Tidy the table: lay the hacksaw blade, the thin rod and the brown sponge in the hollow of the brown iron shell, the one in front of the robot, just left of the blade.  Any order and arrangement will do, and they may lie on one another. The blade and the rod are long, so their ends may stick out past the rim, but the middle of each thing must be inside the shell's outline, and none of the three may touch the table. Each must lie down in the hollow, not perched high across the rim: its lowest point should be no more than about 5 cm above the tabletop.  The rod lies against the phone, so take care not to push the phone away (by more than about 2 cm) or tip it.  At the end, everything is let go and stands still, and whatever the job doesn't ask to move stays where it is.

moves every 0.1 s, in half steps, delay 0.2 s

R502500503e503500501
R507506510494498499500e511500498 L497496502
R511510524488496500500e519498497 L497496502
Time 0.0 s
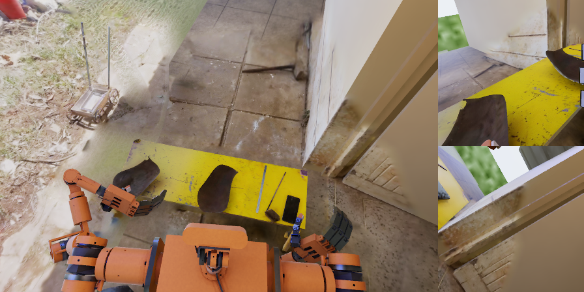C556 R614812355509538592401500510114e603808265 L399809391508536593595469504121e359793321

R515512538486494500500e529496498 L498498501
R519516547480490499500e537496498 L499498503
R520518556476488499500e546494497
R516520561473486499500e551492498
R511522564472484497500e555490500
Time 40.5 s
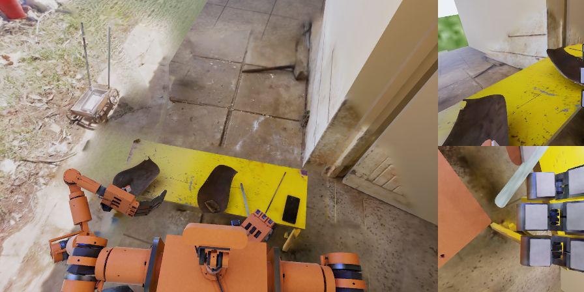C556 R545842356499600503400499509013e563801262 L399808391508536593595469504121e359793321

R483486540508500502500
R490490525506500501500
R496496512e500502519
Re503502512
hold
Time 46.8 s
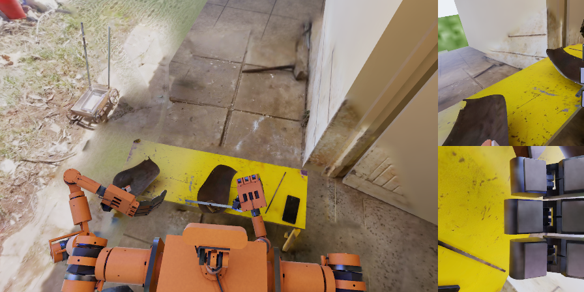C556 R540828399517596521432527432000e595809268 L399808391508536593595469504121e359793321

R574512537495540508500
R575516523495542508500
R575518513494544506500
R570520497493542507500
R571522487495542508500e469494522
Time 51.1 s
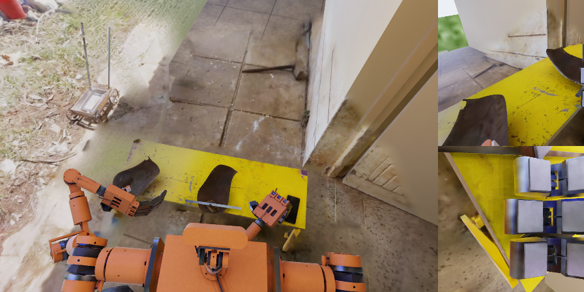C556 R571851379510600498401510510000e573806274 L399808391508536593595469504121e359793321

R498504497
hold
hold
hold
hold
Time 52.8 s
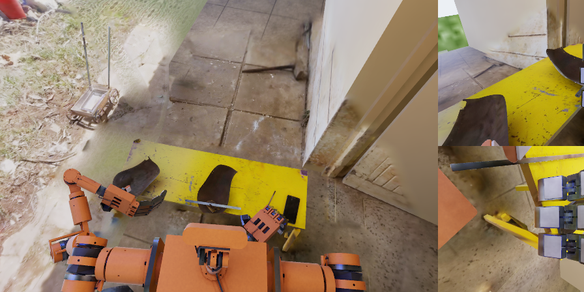C556 R557844356502600501402502518043e568804264 L399808391508536593595469504121e359793321

R491500489
R498500497
hold
hold
R492506505
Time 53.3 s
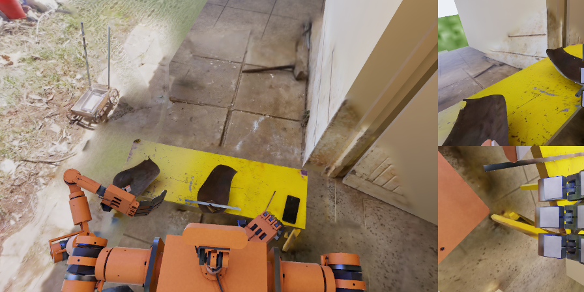C556 R554844352500600500402500519043e565803264 L399808391508536593595469504121e359793321

R485510510501502502500
R488522508
R493530504
R498530501
R500526500
R500514500
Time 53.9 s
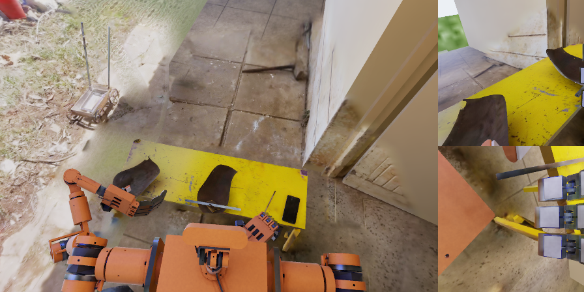C556 R552850353500600500402500520043e563802266 L399808391508536593595469504121e359793321

R500504500
hold
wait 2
R500500500500500500488
R500502500500500500488
hold
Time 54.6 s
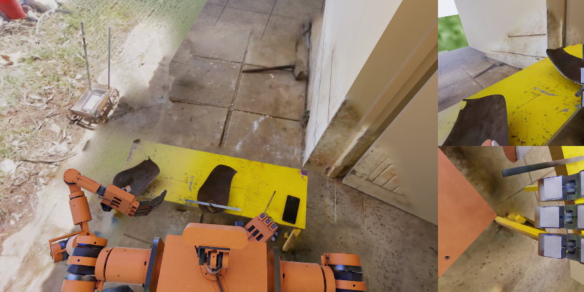C556 R551852353500600500402500520028e562802267 L399808391508536593595469504121e359793321

hold
hold
hold
hold
hold
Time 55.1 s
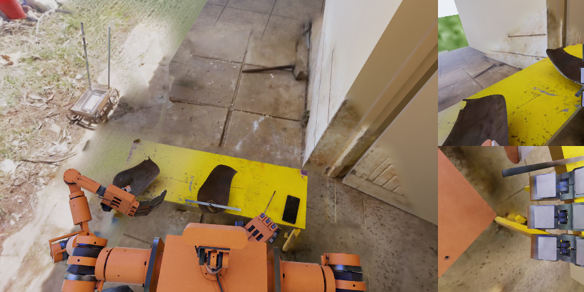C556 R551852353500600500402500520031e562802267 L399808391508536593595469504121e359793321

R500500500500500500492
R500500500500500500492
hold
hold
hold
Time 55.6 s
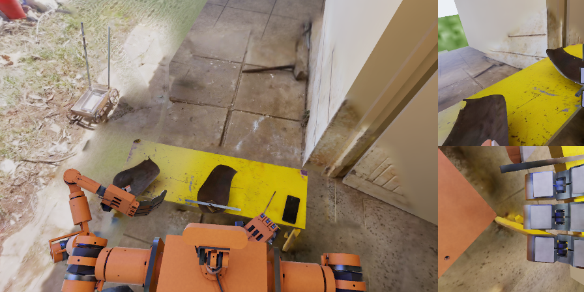C556 R551852353500600500402500520021e562802267 L399808391508536593595469504121e359793321

hold
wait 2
R500500500500500500494
R500500500500500500494
hold
hold
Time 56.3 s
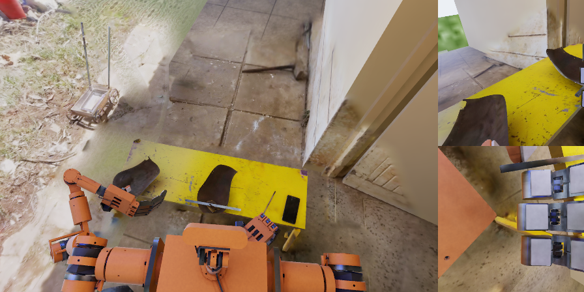C556 R551852353500600500402500520015e562802267 L399808391508536593595469504121e359793321

hold
hold
hold
R500500500500500500496
hold
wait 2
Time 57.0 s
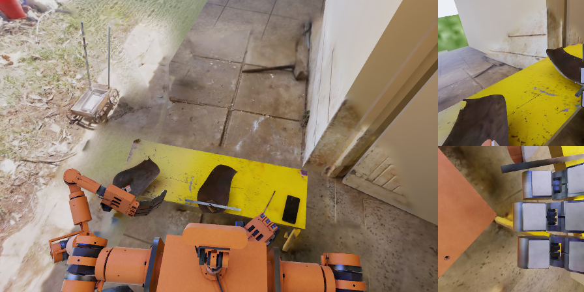C556 R551852353500600500402500520010e562802267 L399808391508536593595469504121e359793321

hold
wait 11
R500492500
R500484500
R500468500
R498458501
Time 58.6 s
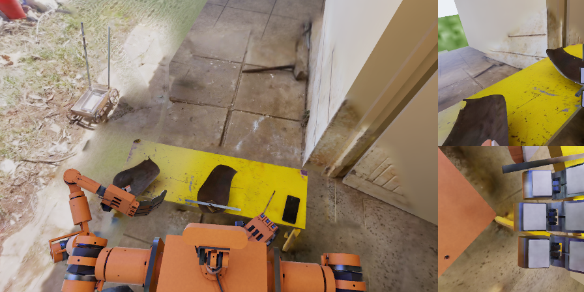C556 R551850353500600501402499520009e563802267 L399808391508536593595469504121e359793321

R495462510503496498500
R491468520506494498500
R486472533509490496500
R481472544515486493500
R482474545515486493500
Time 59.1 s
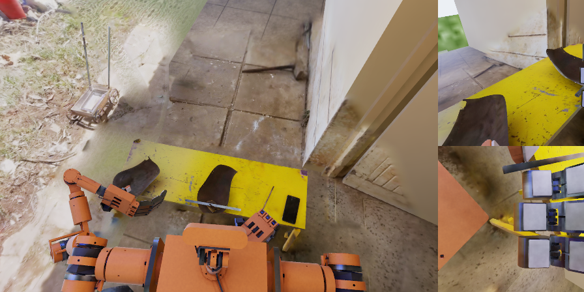C556 R550842357501600504401500516009e564802267 L399808391508536593595469504121e359793321

R485480539512488492500
R489486526508492495500
R494490516505494497500
R497496507
Re495498492
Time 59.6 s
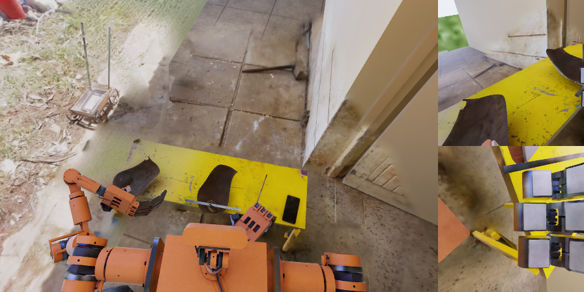C556 R546837365505599513400504507009e565803270 L399808391508536593595469504121e359793321

Re493496493
hold
hold
hold
hold
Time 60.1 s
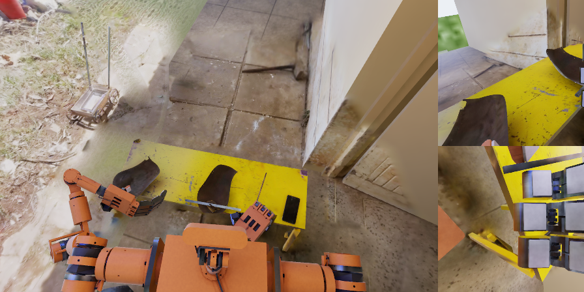C556 R546836366506599515400505506009e566803270 L399808391508536593595469504121e359793321

hold
R499494506500496500500
R498490511500492500500
R494480520503482501500
R492470529504474499500
R492460539504464499500
R489454545504458499500e581516474
R486456545504454499500e585512473
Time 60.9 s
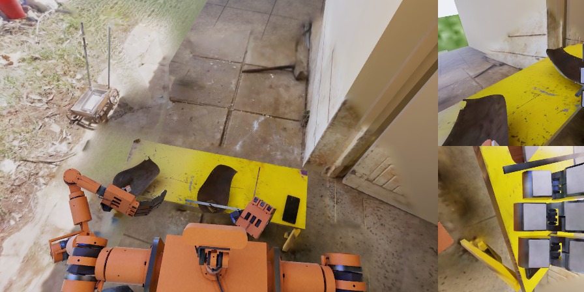C556 R544830373502598518401505487009e576806267 L399808391508536593595469504121e359793321

R487458542501450502500
R486464538496448501500
R485468531491448501500
R481476526488448503500
R479480523485448503500
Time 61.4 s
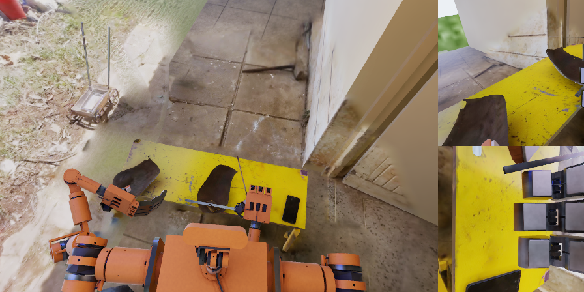C556 R540820382493599514417503445009e600808266 L399808391508536593595469504121e359793321

R478484521488446500500
R476488518491444501500
R475500514497444495500
R477506512502444492500
R479516509507446488500
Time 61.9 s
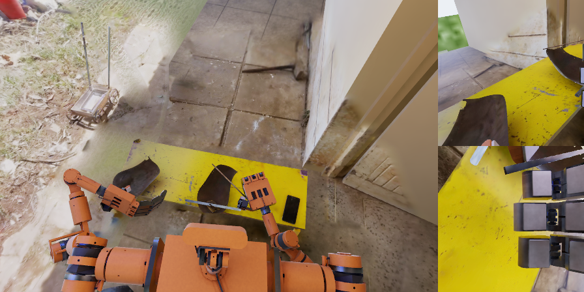C556 R534816388492600502453498412009e624804278 L399808391508536593595469504121e359793321

R481522508512448485500
R479526504515450483500
R478526503516450485500
R479526501516452487500
R481526503514454489500
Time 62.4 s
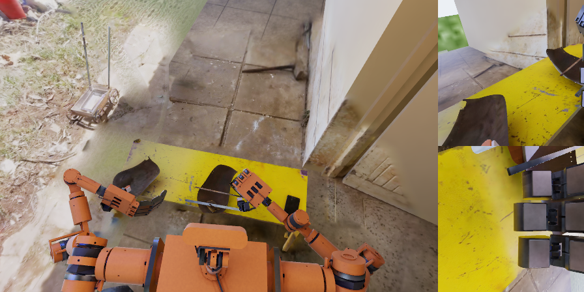C556 R527823389502599511500511401009e639795297 L399808391508536593595469504121e359793321

R482524502511464491500e489488550
R487522502507474493500e487492539
R493530500503486498500
R497538499502494499500
R499534498
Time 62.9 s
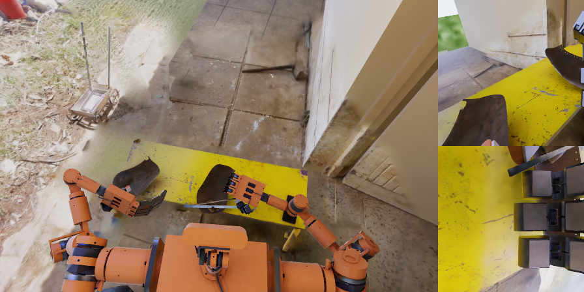C556 R524829390505598521529519406009e636793306 L399808391508536593595469504121e359793321

R498526497
R497514499
R500504500
hold
hold
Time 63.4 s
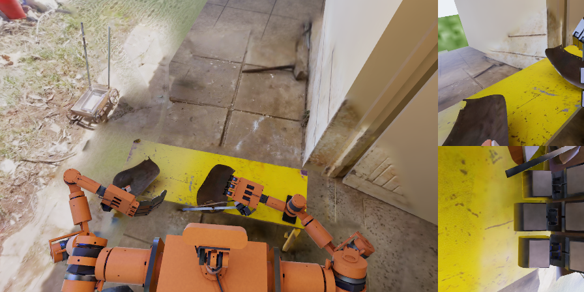C556 R524835389505598521529518406009e633795306 L399808391508536593595469504121e359793321

hold
hold
hold
hold
hold
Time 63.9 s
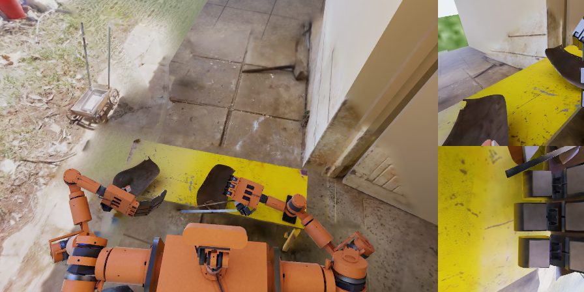C556 R524835389505598521530518406009e633795306 L399808391508536593595469504121e359793321

hold
hold
R500502500501500502500
R500504500503500505500
R502506499505500508500
R503508498507500510500
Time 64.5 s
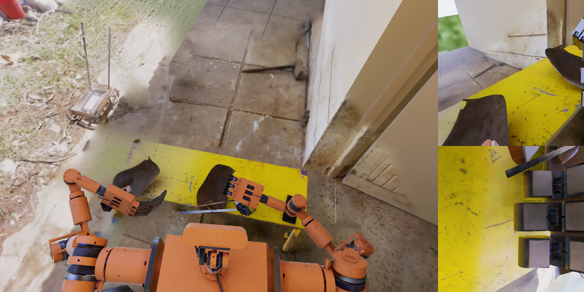C556 R524835390503597522529520407009e632796305 L399808391508536593595469504121e359793321

R502508496505498511500
R502508496506498513500
R502508499508500512500
R502508499506500513500
R502506499504500509500
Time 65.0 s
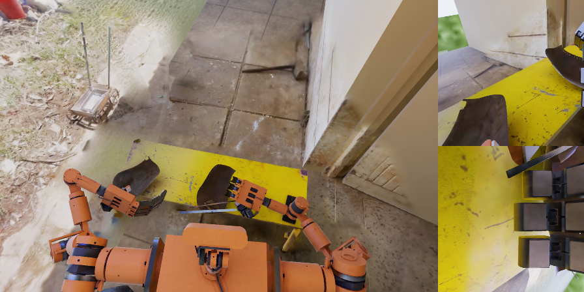C556 R525837390494596528528529408009e628799301 L399808391508536593595469504121e359793321

R502504499504500507500
hold
hold
hold
hold
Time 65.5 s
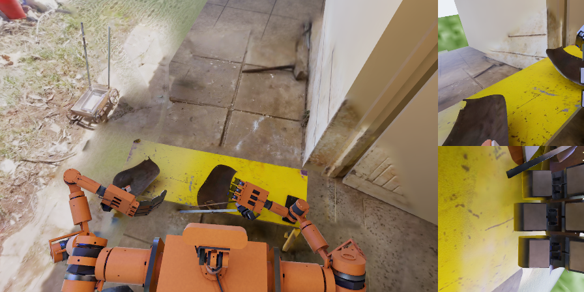C556 R525838389489594531526533409009e625800300 L399808391508536593595469504121e359793321

R500500500500500500511
R500500500500500500511
hold
hold
hold
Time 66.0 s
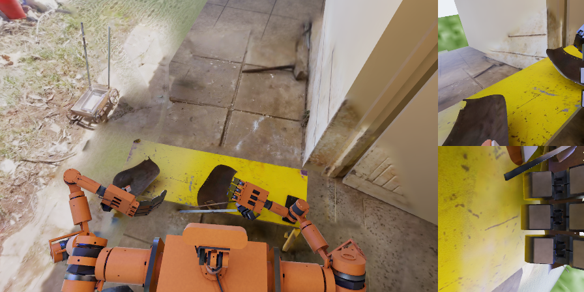C556 R525838389489594531526533409019e625800300 L399808391508536593595469504121e359793321

hold
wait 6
R499498496500500500505
R500496493500500500505
R501492494500500500505
R501488494500500500506
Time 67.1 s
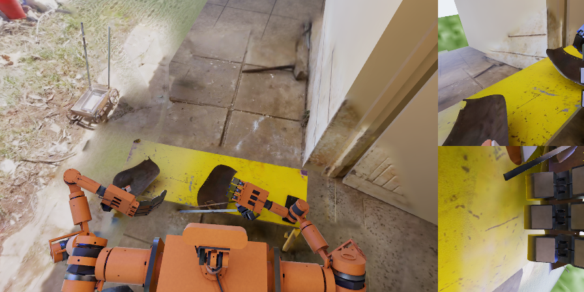C556 R525838389489594531526533409022e625800300 L399808391508536593595469504121e359793321

R502480496
R502476499500500500505
R507460500
R514448500
R540462503
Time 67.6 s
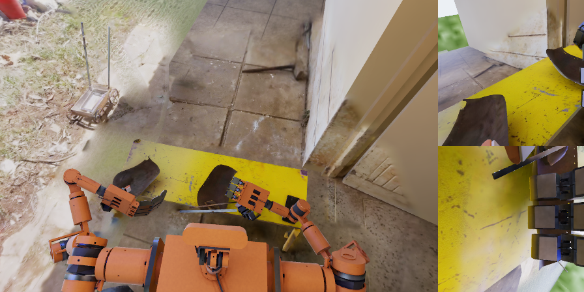C556 R525832387488595530526532409030e629799298 L399808391508536593595469504121e359793321

R560480504
R585488502500500500540
R602490498500500500540
R598490496500500500530
R588494495500500500516
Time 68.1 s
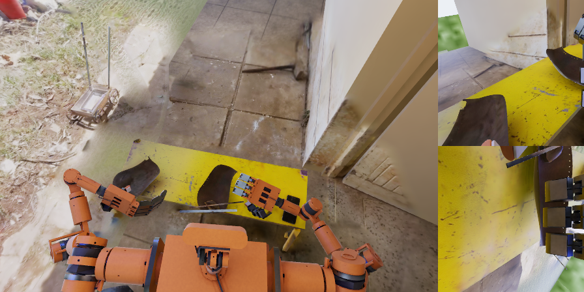C556 R542825387488594531527533409071e639795295 L399808391508536593595469504121e359793321

R560496497500500500505
R537498498
R516500499
R504500499
hold
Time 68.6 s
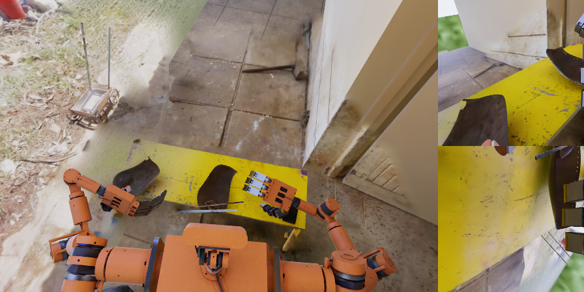C556 R556824387488594531526533409086e646792292 L399808391508536593595469504121e359793321

hold
hold
hold
hold
hold
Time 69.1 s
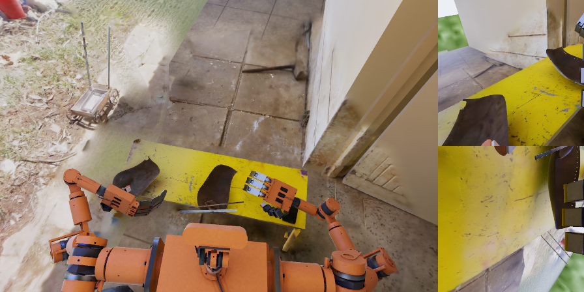C556 R556824387488594531526533409086e646792292 L399808391508536593595469504121e359793321

hold
hold
hold
hold
hold
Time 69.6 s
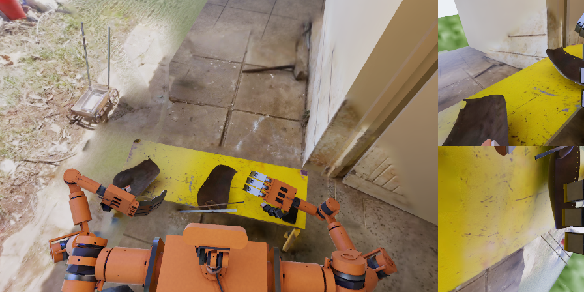C556 R556824387488594531526533409086e646792292 L399808391508536593595469504121e359793321

hold
hold
hold
hold
hold
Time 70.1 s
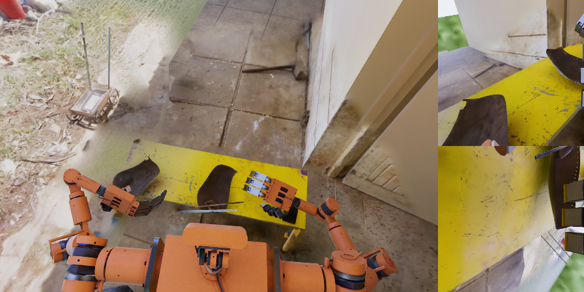C556 R556824387488594531526533409086e646792292 L399808391508536593595469504121e359793321

done
